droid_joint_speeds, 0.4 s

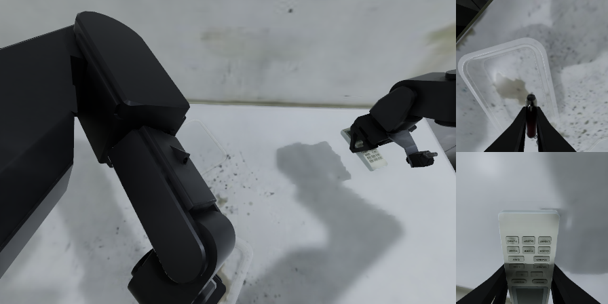R joints -89 56 122 -108 82 31 -54, 484 -304 82, 0 -1 -100, -33 94 -1, 43. L joints 72 0 -124 137 25 -74 -63, 208 84 78, 1 -1 -100, 66 76 0, 11. Torso joints 92. Base. Camera 220 27 500, 50 -1 -86, 0 -100 1

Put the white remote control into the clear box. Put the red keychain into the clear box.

[0.00, 0.00, 0.00, 0.00, 0.00, 0.00, 0.00, 1.00, -0.07, -0.05, 0.00, 0.01, -0.10, -0.07, 0.06, 1.00, 0.000, 0.000, 0.000, 0.000]
